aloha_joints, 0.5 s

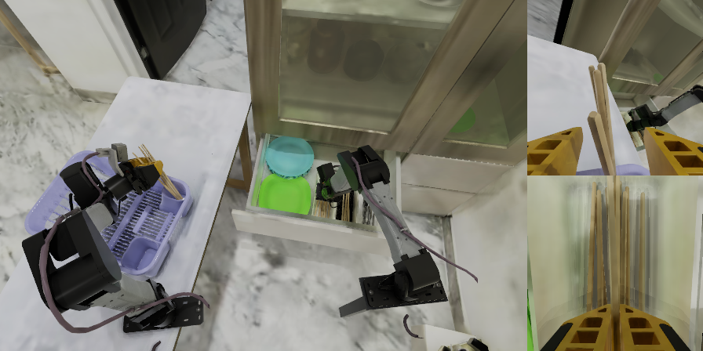R joints 11 177 93 12 8 27, 435 -242 -337, 32 -7 -94, -29 -96 -2, 3. L joints 26 91 37 25 71 -2, 365 316 149, 67 -72 -17, -57 -65 50, 48. Camera -87 43 860, 47 -2 -88, -9 -100 -2
[0.452, 1.593, 0.649, 0.428, 1.243, -0.040, 0.51, 0.197, 3.088, 1.615, 0.208, 0.143, 0.472, 0.03]

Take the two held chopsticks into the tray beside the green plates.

[0.450, 1.597, 0.649, 0.428, 1.248, -0.040, 0.06, 0.197, 3.089, 1.616, 0.208, 0.143, 0.472, 0.17]
